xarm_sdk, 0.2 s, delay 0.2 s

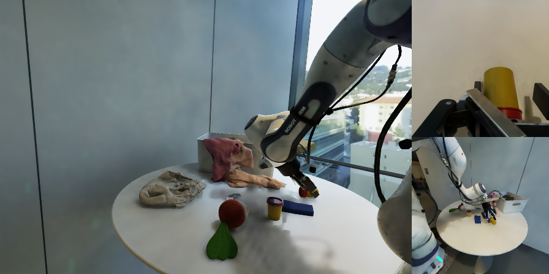R 335 -315 29, -42 -56 -72, -80 60 0, 62. Camera 32 486 331, 73 -66 -15, -67 -74 4
arm.set_servo_cartesian([335.0, -314.8, 29.1, 179.9, -44.3, -126.6])
arm.set_gripper_position(602)

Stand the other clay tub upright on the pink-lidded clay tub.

arm.set_servo_cartesian([338.6, -323.0, 24.3, 180.2, -45.0, -126.5])
arm.set_gripper_position(215)
